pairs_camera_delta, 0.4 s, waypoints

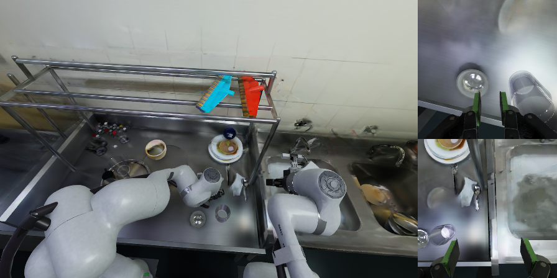R 316 197 769, 1 23 97, 100 5 -2, 87. L -13 344 960, -8 58 81, 98 -12 18, 30. Camera 1096, 2 -67 -74

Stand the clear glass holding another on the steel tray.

R: grip=+1 | L: position x=+104 y=+31 z=-5 rotation rx=-1.3 ry=-0.4 rz=-1.4 grip=-1
